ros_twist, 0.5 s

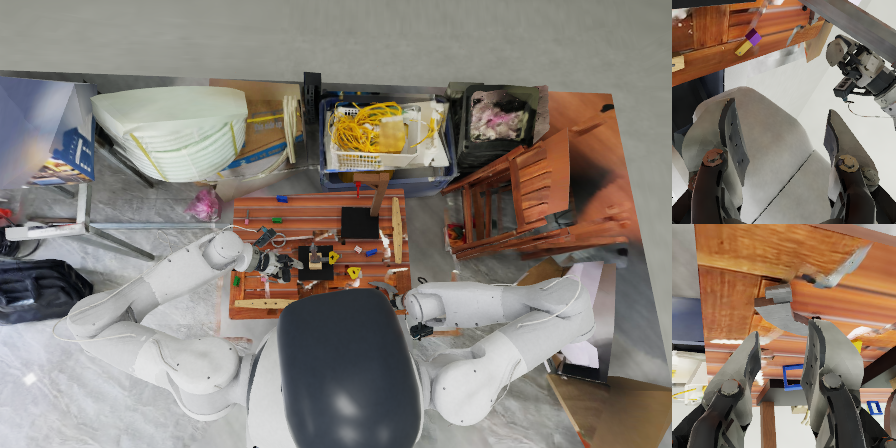R 219 -202 75, 15 16 -98, -34 93 10, 28. L 281 131 187, -5 -75 -66, 36 -63 69, 55. Camera 73 3 1325, 30 1 -95, 4 -100 0

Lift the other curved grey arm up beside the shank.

right_twist: {linear: {x: 0.001, y: 0.000, z: -0.020}, angular: {x: -0.12, y: -0.19, z: 0.15}}
right_gripper: {position: 0.029}
left_twist: {linear: {x: 0.000, y: 0.000, z: 0.000}, angular: {x: 0.00, y: 0.00, z: 0.00}}
left_gripper: {position: 0.055}
